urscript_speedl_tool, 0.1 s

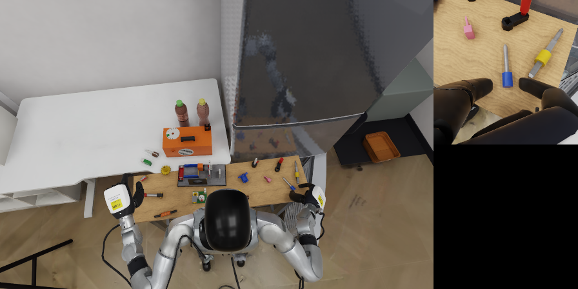R 371 1078 324, -39 71 59, 84 1 55, 35, tips -19 97 190, -19 145 197, -18 101 111, -38 101 107, -57 105 101. L -337 899 313, 19 50 84, -50 -69 53, 30, tips 10 99 190, 12 144 195, 12 102 112, 31 108 109, 50 113 101. Camera 1120, -1 89 46, 100 1 0

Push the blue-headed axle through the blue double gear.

speedl(in_tool([-0.019, 0.001, 0.038, -0.02, -0.03, -0.03]), a=5) # right
rq_move(175) # right
set_thumb([0.000, 0.000, 0.000]) # right
set_index([0.000, 0.000, 0.000]) # right
set_middle([0.000, 0.000, 0.000]) # right
set_ring([0.000, 0.000, 0.000]) # right
set_little([0.000, 0.000, 0.000]) # right
speedl(in_tool([0.000, 0.000, 0.000, 0.00, 0.00, 0.00]), a=5) # left
rq_move(164) # left
set_thumb([0.000, 0.000, 0.000]) # left
set_index([0.000, 0.000, 0.000]) # left
set_middle([0.000, 0.000, 0.000]) # left
set_ring([0.000, 0.000, 0.000]) # left
set_little([0.000, 0.000, 0.000]) # left
